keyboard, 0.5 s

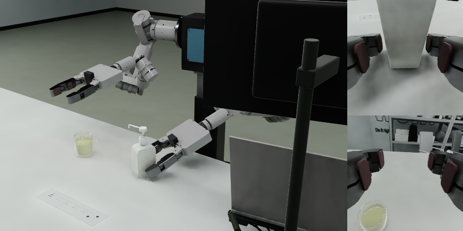R -458 621 1790, -66 16 -73, -74 0 67, 101. L -120 834 1582, -82 37 -44, -47 1 88, 102. Base. Camera 867, 0 37 93, 100 0 0

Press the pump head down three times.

R> x1 L> d42 r23 w24 x1 B 0 0 -0.1
